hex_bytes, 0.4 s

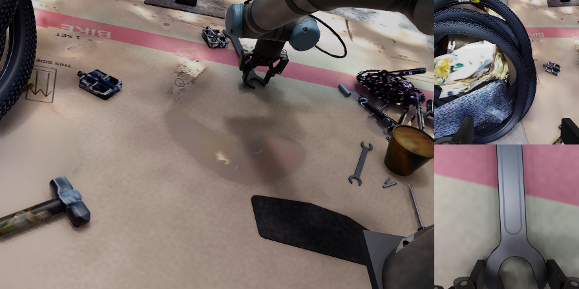R 260 683 1095, -3 99 15, 99 1 17, 66. L -483 -40 621, 2 88 48, 100 0 -4, 87. Camera 708, 14 66 74, 98 -20 0

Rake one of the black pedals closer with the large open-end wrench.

87380381280680C7E1B52800800800800800800008
